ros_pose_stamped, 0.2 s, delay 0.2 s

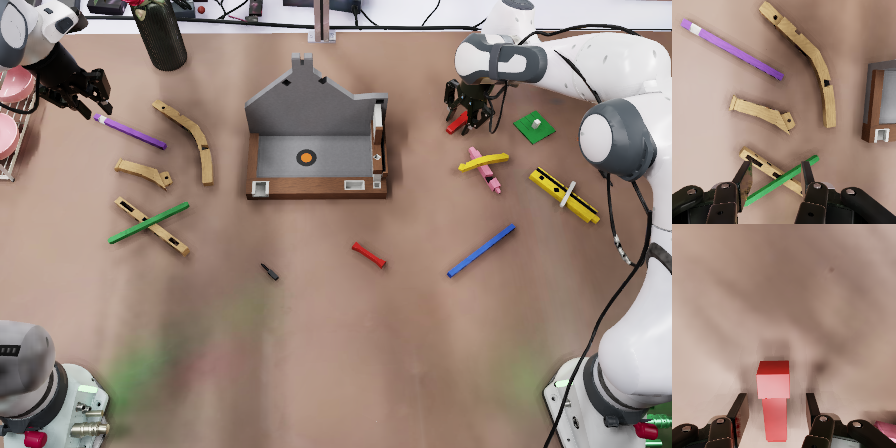R 665 -335 14, -14 16 -98, -77 -64 1, 51. L 517 458 261, 0 -25 -97, 2 -97 25, 44. Camera -188 0 1147, 45 -2 -89, -1 -100 1
right_pose: {position: {x: 0.6655, y: -0.3350, z: 0.0135}, orientation: {x: -0.901, y: 0.420, z: 0.096, w: 0.041}}
right_gripper: {position: 0.0510}
left_pose: {position: {x: 0.5167, y: 0.4577, z: 0.2612}, orientation: {x: 0.992, y: 0.011, z: -0.003, w: 0.125}}
left_gripper: {position: 0.0439}

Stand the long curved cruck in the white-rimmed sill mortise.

right_pose: {position: {x: 0.6640, y: -0.3354, z: 0.0177}, orientation: {x: -0.901, y: 0.420, z: 0.100, w: 0.044}}
right_gripper: {position: 0.0000}
left_pose: {position: {x: 0.5167, y: 0.4576, z: 0.2614}, orientation: {x: 0.992, y: 0.012, z: -0.003, w: 0.125}}
left_gripper: {position: 0.0444}
